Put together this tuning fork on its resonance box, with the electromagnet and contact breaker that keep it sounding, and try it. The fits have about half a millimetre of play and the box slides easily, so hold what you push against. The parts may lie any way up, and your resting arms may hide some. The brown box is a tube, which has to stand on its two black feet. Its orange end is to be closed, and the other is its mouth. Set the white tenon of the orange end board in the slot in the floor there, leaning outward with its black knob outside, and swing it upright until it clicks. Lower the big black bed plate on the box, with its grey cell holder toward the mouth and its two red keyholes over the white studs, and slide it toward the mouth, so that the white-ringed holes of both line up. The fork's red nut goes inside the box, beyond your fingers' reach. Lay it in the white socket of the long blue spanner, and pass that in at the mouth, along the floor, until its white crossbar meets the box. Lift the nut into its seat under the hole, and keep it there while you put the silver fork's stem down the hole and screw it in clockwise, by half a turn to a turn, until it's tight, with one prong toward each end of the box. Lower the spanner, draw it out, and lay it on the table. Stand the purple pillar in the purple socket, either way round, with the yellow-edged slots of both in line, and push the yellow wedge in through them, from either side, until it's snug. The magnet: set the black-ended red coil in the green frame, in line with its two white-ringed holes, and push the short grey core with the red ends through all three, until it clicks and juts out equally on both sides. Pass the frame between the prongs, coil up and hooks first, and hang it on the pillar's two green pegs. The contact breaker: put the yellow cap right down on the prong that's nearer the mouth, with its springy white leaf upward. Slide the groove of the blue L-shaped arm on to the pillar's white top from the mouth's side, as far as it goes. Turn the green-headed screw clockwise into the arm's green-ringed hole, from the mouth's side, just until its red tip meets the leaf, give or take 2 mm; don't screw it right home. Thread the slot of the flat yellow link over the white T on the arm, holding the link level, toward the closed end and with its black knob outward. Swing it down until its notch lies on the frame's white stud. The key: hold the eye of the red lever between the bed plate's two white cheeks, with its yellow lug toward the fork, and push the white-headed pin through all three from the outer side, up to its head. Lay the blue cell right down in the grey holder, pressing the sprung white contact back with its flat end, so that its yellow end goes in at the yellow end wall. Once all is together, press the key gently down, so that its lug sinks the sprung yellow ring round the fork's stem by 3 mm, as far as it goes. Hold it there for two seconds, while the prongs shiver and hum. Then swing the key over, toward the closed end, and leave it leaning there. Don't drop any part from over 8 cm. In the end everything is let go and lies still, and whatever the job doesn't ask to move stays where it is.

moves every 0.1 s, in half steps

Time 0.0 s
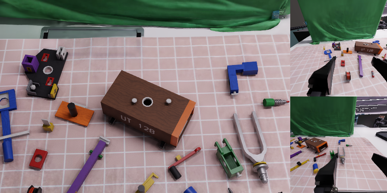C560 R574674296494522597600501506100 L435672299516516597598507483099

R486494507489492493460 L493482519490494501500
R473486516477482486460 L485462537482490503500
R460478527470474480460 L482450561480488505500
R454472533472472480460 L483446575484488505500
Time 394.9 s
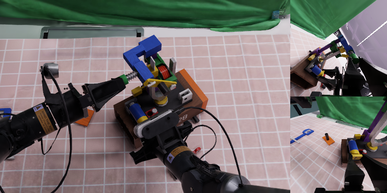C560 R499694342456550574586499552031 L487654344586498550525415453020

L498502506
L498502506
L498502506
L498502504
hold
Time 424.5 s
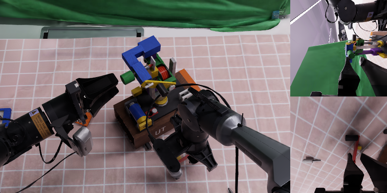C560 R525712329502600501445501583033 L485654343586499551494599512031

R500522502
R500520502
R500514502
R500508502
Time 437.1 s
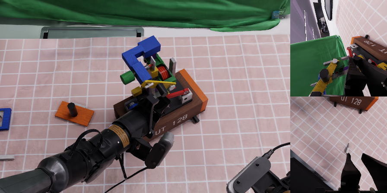C560 R552692300481591537576489565039 L511679346566536567467593482015

R511546489489524511500
R509542489490520507500
R509538491490518505500
R507534491492516505500
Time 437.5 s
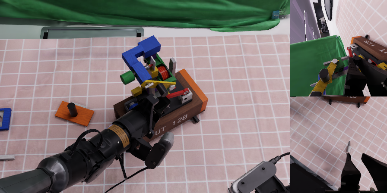C560 R553697298481591537582494557039 L511679346566536567467593482015

R508532493492512503500
R508530493492512503500
R507528491492512503500
R507528491492512503500
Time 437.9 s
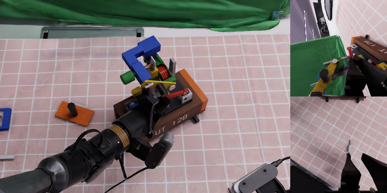C560 R554700298481591536585496553039 L511679346566536567467593482015

R507526491492510503500
R506520494494506502500
R504516496494504500500
R504512496
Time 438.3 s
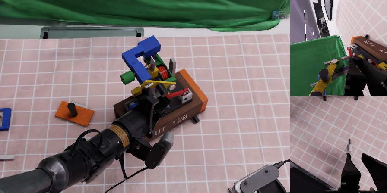C560 R554701297481592536587498550039 L511679346566536567467593482015

R504512496
R504510496
R504510496
R502508496
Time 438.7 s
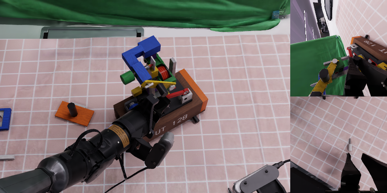C560 R555702297482592535587499549039 L511679346566536567467593482015

R502506496
R500504498
R500504498
hold
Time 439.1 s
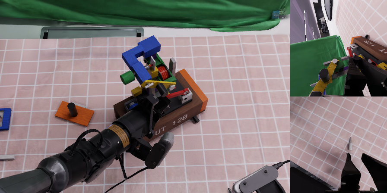C560 R555703297482593533587499549039 L511679346566536567467593482015

hold
hold
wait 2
R498510504
R495524508
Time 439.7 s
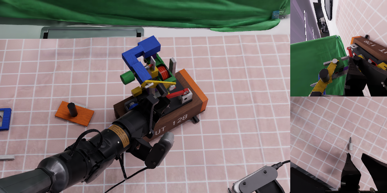C560 R555704297482593533587499549039 L511679346566536567467593482015

R493532511
R493534511
R495522508
R493516509
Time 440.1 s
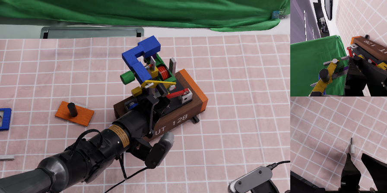C560 R554709299483593532588499548039 L511679346566536567467593482015

R492516507
R494518506
R494518506
R494516504
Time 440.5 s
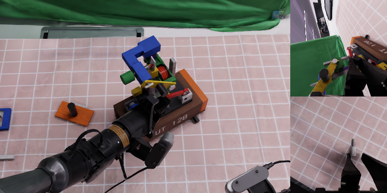C560 R554712300483593533587499548039 L511679346566536567467593482015

R494514504
R494514504502498502500
R496514504
R496510502
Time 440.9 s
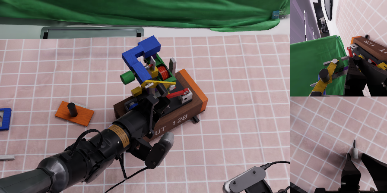C560 R553714300482593533587500549039 L511679346566536567467593482015

R498504502
hold
hold
hold
